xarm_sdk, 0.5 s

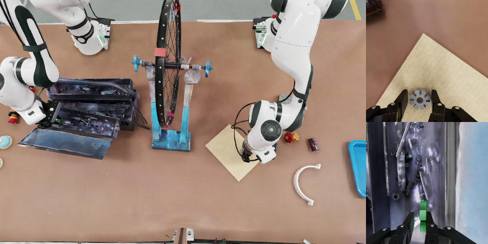R 504 -575 120, 0 -1 -100, 99 -16 0, 22. L 626 304 16, -1 0 -100, 97 -25 -1, 40. Camera 842 25 1062, -33 -2 -94, 0 100 -1
right.set_servo_cartesian([504.1, -575.1, 119.6, -179.9, 0.4, 80.5])
right.set_gripper_position(212)
left.set_servo_cartesian([626.4, 304.0, 16.0, -179.7, 0.3, 75.8])
left.set_gripper_position(386)

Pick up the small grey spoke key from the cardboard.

right.set_servo_cartesian([504.6, -574.2, 145.2, -179.9, 0.4, 80.5])
right.set_gripper_position(210)
left.set_servo_cartesian([626.2, 304.1, 41.2, -179.7, 0.3, 75.7])
left.set_gripper_position(3)
